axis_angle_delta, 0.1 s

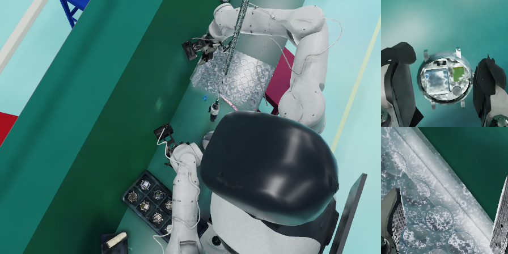R 402 -465 111, 31 36 -88, 76 -65 1, 59. L 319 -77 84, 31 -20 -93, -54 -84 0, 36. Camera 176 90 1372, 10 -21 -97, -91 -43 0

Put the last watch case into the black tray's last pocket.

right position: 0.0 0.0 0.0; rotation: 0.30 -0.42 -0.86 0.1; gripper: 6.0
left position: -4.2 5.2 0.0; rotation: -0.01 -0.04 1.00 3.5; gripper: 2.5
